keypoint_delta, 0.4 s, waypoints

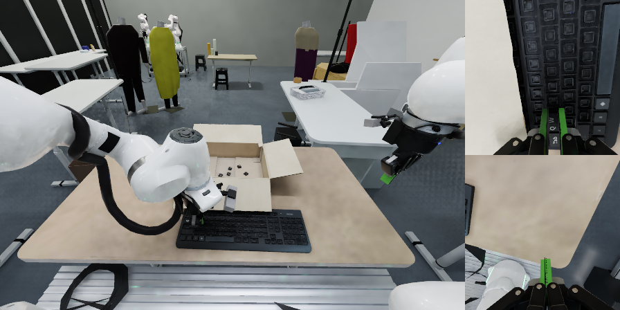R 452 361 366, 0 100 0, 94 0 34, 0. L -102 541 346, 0 100 6, -3 5 -100, 14. Camera 574, 1 61 79, 100 -2 0

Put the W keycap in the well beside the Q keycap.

R500500500495500498504500501 L499505501501499515500500486
